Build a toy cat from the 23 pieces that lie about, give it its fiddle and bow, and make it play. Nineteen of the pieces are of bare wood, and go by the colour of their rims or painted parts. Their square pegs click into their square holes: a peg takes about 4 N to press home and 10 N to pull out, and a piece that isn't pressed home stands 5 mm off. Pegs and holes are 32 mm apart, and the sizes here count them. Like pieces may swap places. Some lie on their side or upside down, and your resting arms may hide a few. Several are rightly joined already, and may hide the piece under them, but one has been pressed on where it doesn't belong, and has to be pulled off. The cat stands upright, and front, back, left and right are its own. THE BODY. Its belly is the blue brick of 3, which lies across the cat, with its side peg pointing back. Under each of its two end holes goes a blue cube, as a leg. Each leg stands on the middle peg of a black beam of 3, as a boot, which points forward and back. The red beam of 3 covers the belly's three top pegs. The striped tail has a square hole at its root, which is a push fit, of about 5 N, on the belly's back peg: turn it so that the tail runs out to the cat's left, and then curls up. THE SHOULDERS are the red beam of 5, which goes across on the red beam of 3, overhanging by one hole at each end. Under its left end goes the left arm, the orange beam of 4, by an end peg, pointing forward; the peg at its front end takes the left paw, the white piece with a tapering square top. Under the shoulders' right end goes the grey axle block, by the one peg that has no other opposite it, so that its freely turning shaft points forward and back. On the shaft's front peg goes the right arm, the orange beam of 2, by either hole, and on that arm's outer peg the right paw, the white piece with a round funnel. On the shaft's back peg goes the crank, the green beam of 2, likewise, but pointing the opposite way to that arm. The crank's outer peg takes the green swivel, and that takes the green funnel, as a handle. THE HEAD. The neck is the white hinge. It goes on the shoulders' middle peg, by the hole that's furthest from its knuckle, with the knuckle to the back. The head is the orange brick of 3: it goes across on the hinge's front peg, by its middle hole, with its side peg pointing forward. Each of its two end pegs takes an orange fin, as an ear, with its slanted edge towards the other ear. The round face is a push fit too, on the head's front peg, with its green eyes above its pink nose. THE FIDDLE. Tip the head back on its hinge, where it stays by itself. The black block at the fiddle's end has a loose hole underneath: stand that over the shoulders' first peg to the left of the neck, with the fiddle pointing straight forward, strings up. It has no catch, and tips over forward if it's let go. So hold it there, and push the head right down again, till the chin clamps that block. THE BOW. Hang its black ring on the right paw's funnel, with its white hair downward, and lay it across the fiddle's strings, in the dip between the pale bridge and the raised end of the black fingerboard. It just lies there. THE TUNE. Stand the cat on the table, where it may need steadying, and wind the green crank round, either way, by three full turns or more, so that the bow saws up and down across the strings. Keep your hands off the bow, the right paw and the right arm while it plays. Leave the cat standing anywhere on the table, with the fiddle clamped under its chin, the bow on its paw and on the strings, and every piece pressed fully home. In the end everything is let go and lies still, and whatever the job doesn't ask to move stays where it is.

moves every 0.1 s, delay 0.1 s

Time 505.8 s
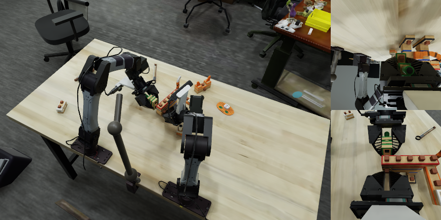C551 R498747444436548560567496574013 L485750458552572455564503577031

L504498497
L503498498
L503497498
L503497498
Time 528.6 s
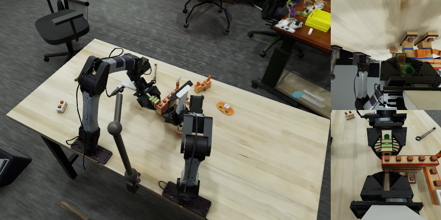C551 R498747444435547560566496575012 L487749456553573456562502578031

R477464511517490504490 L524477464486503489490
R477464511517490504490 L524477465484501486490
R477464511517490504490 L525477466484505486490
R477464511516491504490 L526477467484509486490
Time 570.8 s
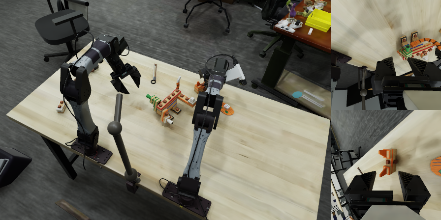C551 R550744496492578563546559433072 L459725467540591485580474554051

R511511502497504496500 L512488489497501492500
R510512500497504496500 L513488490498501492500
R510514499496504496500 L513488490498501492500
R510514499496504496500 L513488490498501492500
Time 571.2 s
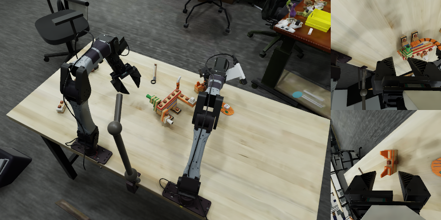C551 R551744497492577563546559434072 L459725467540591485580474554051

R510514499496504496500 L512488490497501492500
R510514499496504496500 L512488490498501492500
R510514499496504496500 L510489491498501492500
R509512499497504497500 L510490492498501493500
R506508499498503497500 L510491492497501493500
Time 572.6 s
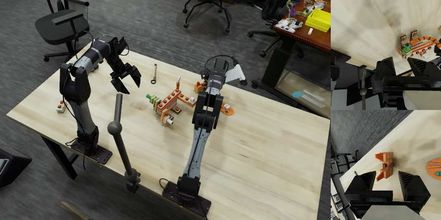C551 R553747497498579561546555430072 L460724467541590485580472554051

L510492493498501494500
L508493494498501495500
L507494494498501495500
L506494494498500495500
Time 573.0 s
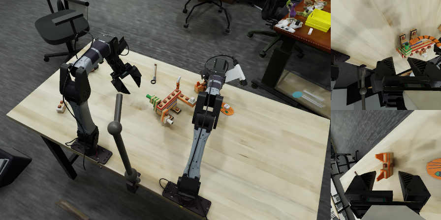C551 R553747497498579561546555430072 L460724466543589484579472554051

L506494495498500496500
L506494494499501496500
L506495494499501496500
L506495495498501496500
L506495495498500496500
L506495495498500496500
L506495495498501496500
L506495495498501496500
L506495495498501496500
L506495495498501496500
L506495495498501496500
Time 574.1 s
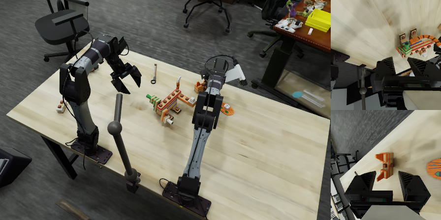C551 R553747497498579561546555430072 L461723466544589484579471554051

L505496496499500497500
L504497498
L502498499
L502498499
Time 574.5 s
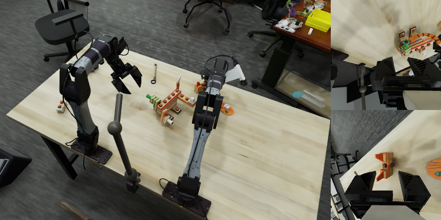C551 R553747497498579561546555430072 L462723465545587483579470554051

L501498499
L501498499
L501498499
L501498499
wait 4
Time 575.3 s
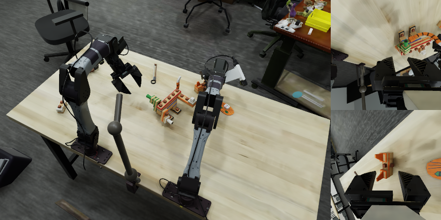C551 R553747497498579561546555430072 L462722465546587483578469554051

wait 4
R498505504
R497511509499499501500
R496516513
R496519515
R496516514
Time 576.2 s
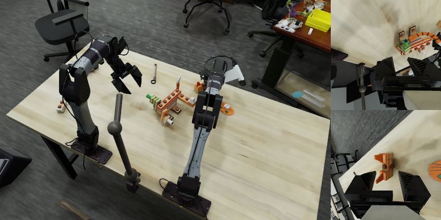C551 R552751498497580560546555430072 L462722465546587483578469554051

R498509515
R500503516
R501503515
R501503513
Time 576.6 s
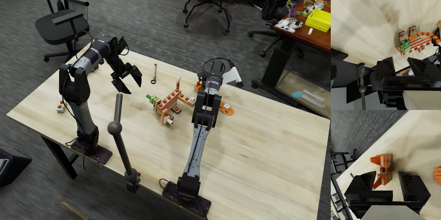C551 R551756501496580559546554430072 L462722465546587483578469554051

R501503512
R502501509
R502499507
R502499505
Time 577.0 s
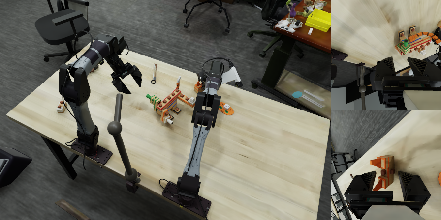C551 R551758503496580560546555430072 L462722465546587483578469554051

R502499505
R502499505
R502499505
R502499505
R502499505
R502499505
R502499505
R502499505
R502499505
R502499505
R502499505
R502499505
R502499504
R501499502
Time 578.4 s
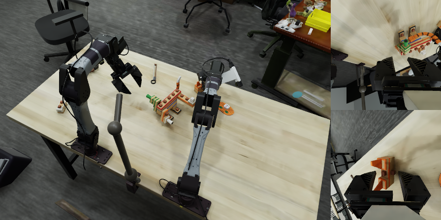C551 R551758504496580560546555430072 L462722465546587483578469554051

hold
hold
R501499500500500500495
R501499501500500500495
R500500500500500500494
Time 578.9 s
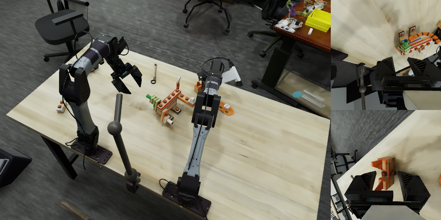C551 R551758505496580560546555430070 L462722465546587483578469554051

R500500499500500500494
R500501498499500500494
R500501499499500500494
R500501499499500500494
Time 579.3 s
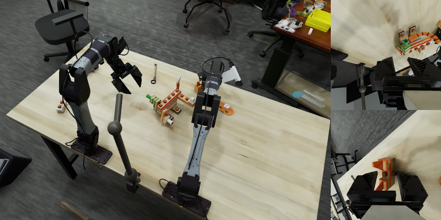C551 R551757505497579561546555430062 L462722465546587483578469554051

R500500498500500500494
R499501498499500500494
R499500498499499501494
R499500498499499501494
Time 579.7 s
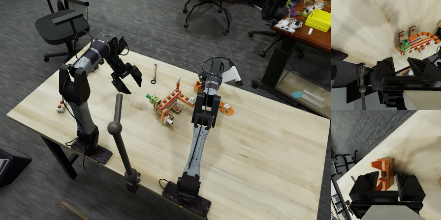C551 R552758505497579561546555430053 L462722465546587483578469554051

R498500498499499501494
R499500497499499501494
R499500497499499501494
R498500497499499501494
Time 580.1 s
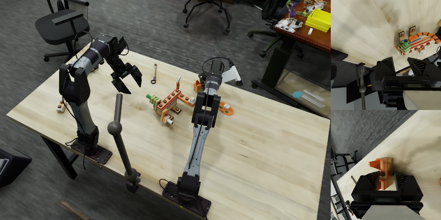C551 R552758505497579561546555430045 L462722465546587483578469554051

R498500497499499501494
R499500497499499501495
R498500497499499501495
R498500497499499501507
R499500497
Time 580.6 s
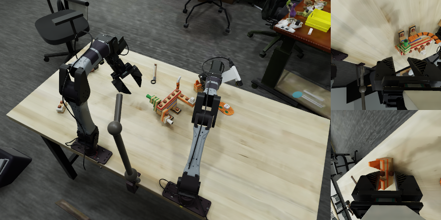C551 R552758505497579561546555430045 L462722465546587483578469554051

R499500497
R498500497
R498500497
R498500497
R499500497
R499500497
R499500497
R499500497
R499500497
R499500497
R499500497
R499501497
R499501497
R499500497
R499500497
R499500497
R499500497
R499500497
R499500497
R499501497
R499501497
R499501497
R499501497
R499490497
R499480497
R500470492
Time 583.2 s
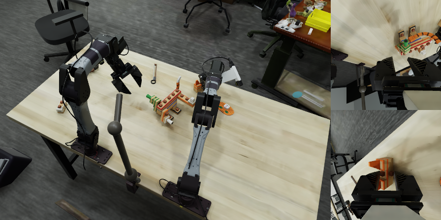C551 R551757505497580560546554430045 L462722465546587483578469554051

R503461489
R505462479503500499500
R507457471505500498500
R511458466507500497500
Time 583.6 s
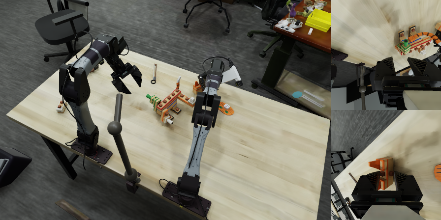C551 R550756498494584554545550426045 L462722465546587483578469554051

R515459470510500497500
R516465473511500496500
R514471473510500496500
R512474473510499496500
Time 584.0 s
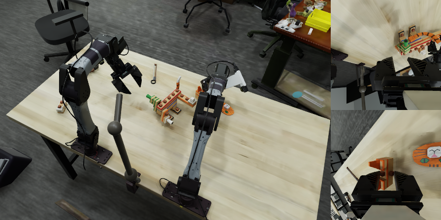C551 R552751482494585552544549425045 L462722465546587483578469554051

R512475473510499496500
R512475473511499496500
R513475472511499496500
R512477472510499496500
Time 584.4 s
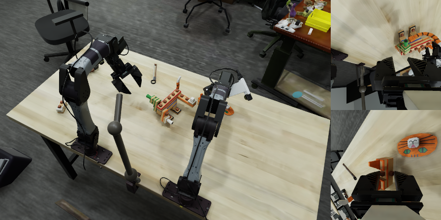C551 R554750470494585553544550425045 L462722465546587483578469554051

R512478472510499496500
R511482472509498496500
R511485470509498496500
R511488472509498496500
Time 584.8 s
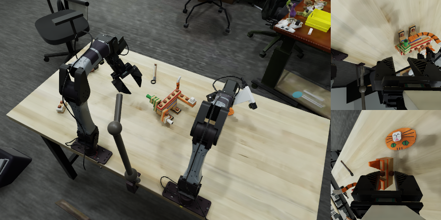C551 R557749456495584554543551425045 L462722465546587483578469554051

R510491473508498496500
R508495481508498496500
R507500486508498496500
R505504496508498496500
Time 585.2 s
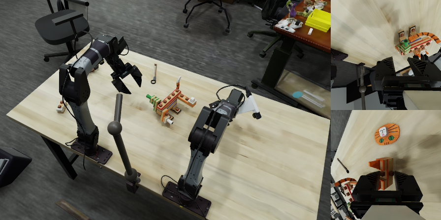C551 R559752446495584554543551425045 L462722465546587483578469554051

R504506503508498496500
R505503509509498496500
R506503510509498496500
R505504509507499497500
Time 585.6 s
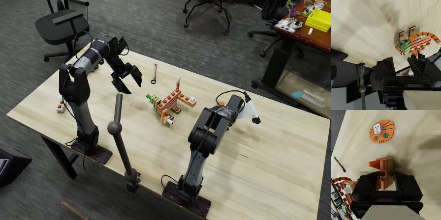C551 R559756444495583556544552427045 L462722465546587483578469554051

R505507507505499497500
R504504506505500498500
R504502505504500498500
R503502503503500499500
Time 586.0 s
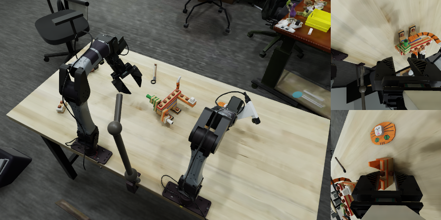C551 R559757445496581558546553429045 L462722465546587483578469554051

R503502503503500499500
R503502503503500499500
R503502503503500499500
R502502502
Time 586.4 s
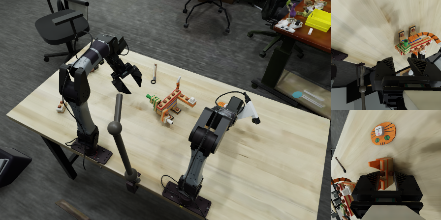C551 R559757445496581558546554429045 L462722465546587483578469554051

R502502502
R502501502
R502501501
R502501501
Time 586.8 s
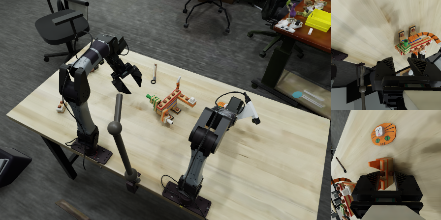C551 R559757445496580559546554430045 L462722465546587483578469554051

R502501501
R502501501
R502501501
R502501501
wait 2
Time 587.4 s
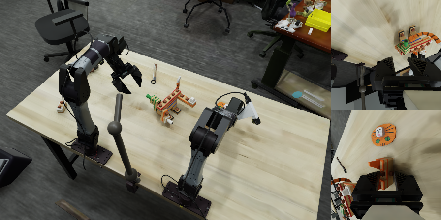C551 R560757446496580560546555430045 L462722465546587483578469554051

hold
hold
hold
R499501500499500500533 L491503505499498503500
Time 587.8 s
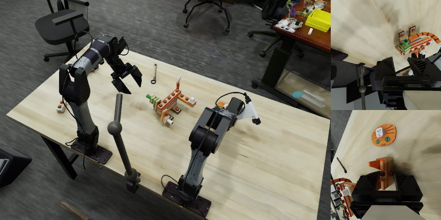C551 R560758446496580561546555430045 L462722465546587483578469554051

R499501499499500500533 L483505510499496506500
R500494494499500500519 L465510519498492512500
R501488488 L450515527498488518500
R502476478499502501500 L433519529498485523500
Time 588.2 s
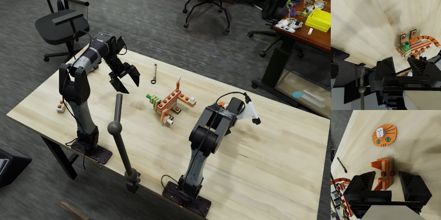C551 R560757446496579561546555431077 L457723467543589485577473558051

R502464471499504502500 L422522525499484526500
R500454474500502501500 L414521517499483526507
R496453481499499500500 L410521512499483527507
R494461488498497500500 L408523505499482526514
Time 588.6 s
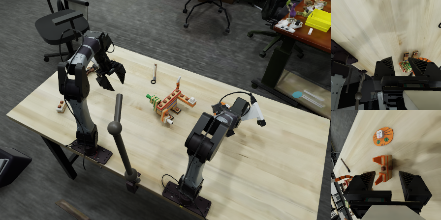C551 R562749439498579561544556429077 L435728476526596491568488572056

R494464492499496500500 L408522503500482526511
R495473493 L408519502503482525515
R496480494 L408514503506481525510
R496484496 L408512501508480525513
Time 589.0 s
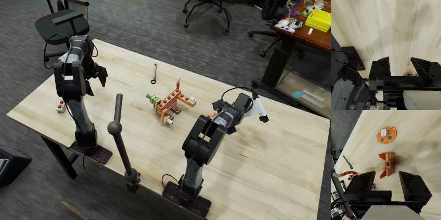C551 R562742437496580560545555430077 L408736476507599492552503585075

R497485498 L408512500508479525508
R499484500 L412512495508479522509
R499483500 L416512493508478520505
R499483501 L426510491508480518500
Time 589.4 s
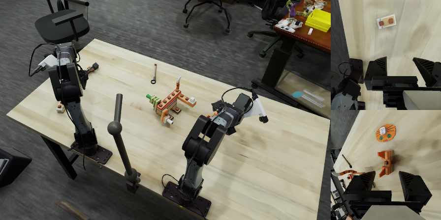C551 R561742436495581559545554429077 L379743473489599498526505596089

R500483501 L436509492508482516500
R500483501 L452510495507487513500
R500483501 L463511498506491510500
R500483501 L474511501504495508500
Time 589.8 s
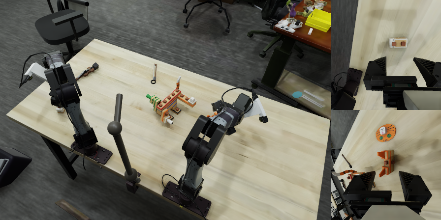C551 R561742436495581559545554429077 L366747469482598500512502599089

R500483501 L480510502503497507500
R500483501 L484508502501498507500
R500484501 L486507501500498506500
R500489500 L487504499499498506500
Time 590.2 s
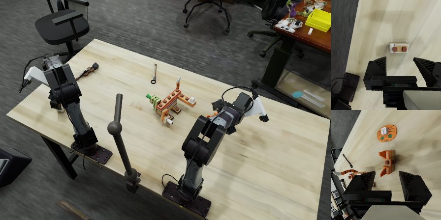C551 R561740437496580560546555430077 L363751470479598503509499600089

R499495500 L488503498499498505500
L489502497498498504500
L490502496498498504500
L490501496498498504500
